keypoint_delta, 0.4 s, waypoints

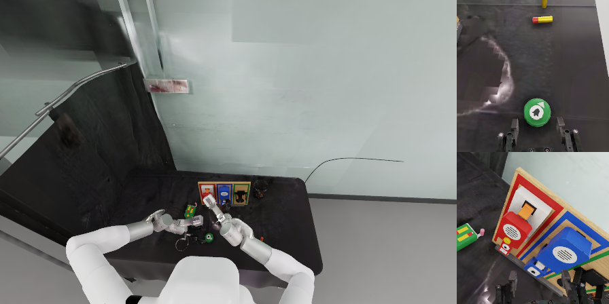R -31 987 536, -20 53 83, 78 -42 46, 63. L -127 1139 435, 71 71 5, 7 0 -100, 56. Camera 1186, 1 74 68, 100 -1 0

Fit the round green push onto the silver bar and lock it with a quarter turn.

R501517483520538469434480504 L428438480525483605448476588
